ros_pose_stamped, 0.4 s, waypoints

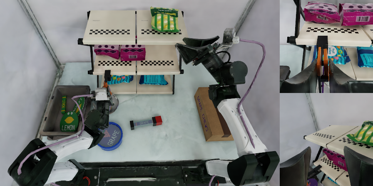R 370 -156 519, 61 64 47, 78 -59 -21, 59. L 356 167 260, 97 1 23, 0 -100 3, 17. Camera -129 18 925, 56 -2 -83, -2 -100 1
right_pose: {position: {x: 0.3696, y: -0.1559, z: 0.5189}, orientation: {x: -0.496, y: -0.143, z: -0.741, w: 0.429}}
right_gripper: {position: 0.0593}
left_pose: {position: {x: 0.3556, y: 0.1669, z: 0.2596}, orientation: {x: 0.622, y: 0.014, z: 0.783, w: 0.008}}
left_gripper: {position: 0.0168}

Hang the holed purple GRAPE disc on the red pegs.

right_pose: {position: {x: 0.3698, y: -0.1560, z: 0.5187}, orientation: {x: -0.497, y: -0.143, z: -0.741, w: 0.429}}
right_gripper: {position: 0.0601}
left_pose: {position: {x: 0.3660, y: 0.1692, z: 0.2515}, orientation: {x: 0.595, y: 0.009, z: 0.804, w: 0.004}}
left_gripper: {position: 0.0000}
